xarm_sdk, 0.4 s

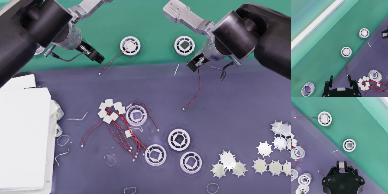R 495 -139 83, 19 17 -97, 69 -72 0, 17. L 535 129 102, 17 -20 -97, -74 -67 1, 56. Camera 172 13 976, 25 -2 -97, -7 -100 0
right.set_servo_cartesian([495.5, -138.7, 82.5, 179.8, -14.7, 43.6])
right.set_gripper_position(208)
left.set_servo_cartesian([535.3, 129.0, 102.0, 179.4, -15.0, -47.5])
left.set_gripper_position(685)

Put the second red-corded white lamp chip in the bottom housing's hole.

right.set_servo_cartesian([518.7, -145.6, 77.0, 179.9, -14.8, 41.5])
right.set_gripper_position(173)
left.set_servo_cartesian([528.0, 149.4, 108.3, 179.9, -14.7, -48.0])
left.set_gripper_position(850)
